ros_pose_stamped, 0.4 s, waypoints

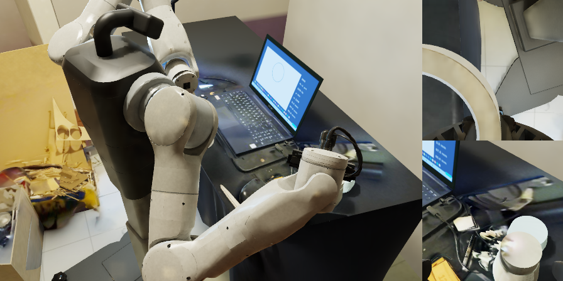R 251 -410 253, 76 29 -59, 37 -93 2, 82. L 203 31 85, 0 0 -100, -92 38 0, 14. Camera -342 -614 853, 53 51 -68, 69 -72 0
right_pose: {position: {x: 0.2514, y: -0.4101, z: 0.2534}, orientation: {x: -0.873, y: -0.173, z: -0.448, w: 0.077}}
right_gripper: {position: 0.0824}
left_pose: {position: {x: 0.2033, y: 0.0307, z: 0.0847}, orientation: {x: -0.555, y: 0.832, z: -0.001, w: 0.002}}
left_gripper: {position: 0.0139}

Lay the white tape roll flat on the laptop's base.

left_pose: {position: {x: 0.2965, y: 0.0197, z: 0.0797}, orientation: {x: -0.569, y: 0.821, z: -0.045, w: -0.031}}
left_gripper: {position: 0.0000}
